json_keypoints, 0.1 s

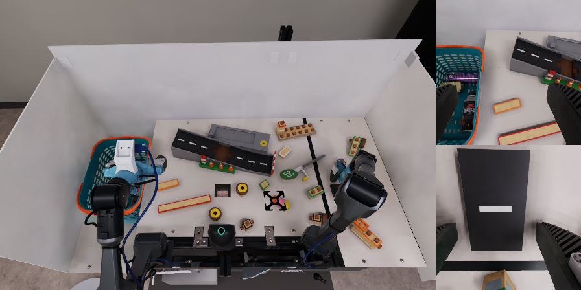R 231 -451 16, -2 0 -100, -100 -6 2, 85. L 205 290 325, 78 -1 -62, 1 -100 2, 94. Camera -196 35 1006, 56 2 -83, 0 -100 -2
{"right": {"points": [233.1, -451.0, 136.1, 283.2, -447.8, 15.2, 178.6, -454.2, 17.1]}, "left": {"points": [111.7, 290.5, 400.2, 205.9, 232.7, 326.5, 205.0, 346.7, 324.1]}}

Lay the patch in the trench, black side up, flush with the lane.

{"right": {"points": [232.3, -447.4, 167.1, 283.2, -457.8, 46.7, 177.7, -464.0, 49.1]}, "left": {"points": [111.7, 290.5, 400.2, 205.9, 232.7, 326.5, 205.0, 346.6, 324.1]}}
